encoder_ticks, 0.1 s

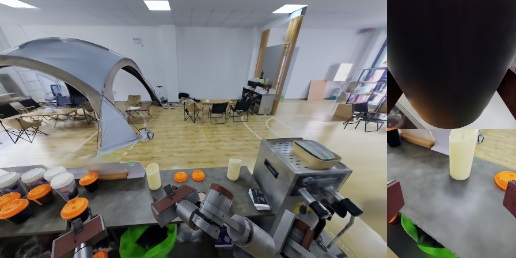R joints 145 -102 -142 -102 13 87 33, 432 124 178, 69 53 -50, 61 -80 0, 84. L joints -69 -72 136 -116 91 89 -90, 406 507 71, 76 65 -4, 65 -76 -2, 65. Torso joints 264. Base. Camera 49 1 678, 90 0 -44, 0 -100 0
3693,890,428,886,2191,3034,2422,84,1266,1232,3592,730,3083,3063,1018,65,264,0,0,2048

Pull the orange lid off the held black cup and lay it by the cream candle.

3693,890,428,886,2191,3034,2422,84,1264,1224,3595,732,3085,3056,1026,63,264,0,0,2048
